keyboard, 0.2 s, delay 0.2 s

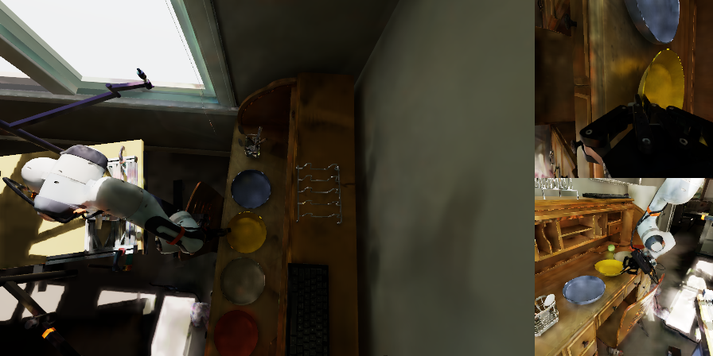R -200 1224 86, 66 72 22, 75 -66 -9, 3. Camera 1270, 0 96 28, 100 0 0

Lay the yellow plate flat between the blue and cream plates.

> f1 x3
